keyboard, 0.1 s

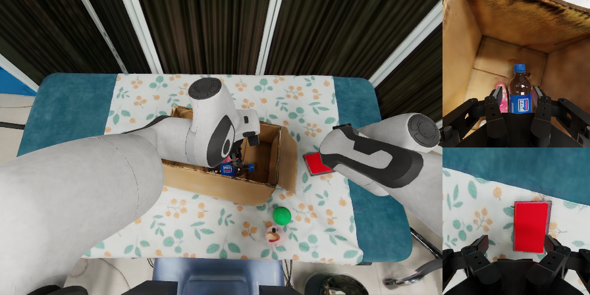R 373 734 271, -5 97 23, 22 24 -95, 85. L 51 710 246, 26 96 -10, 7 -12 -99, 48. Camera 839, -1 93 36, 100 1 0

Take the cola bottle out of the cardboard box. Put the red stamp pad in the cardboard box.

R> a1 L> d3 f1 s1 x1
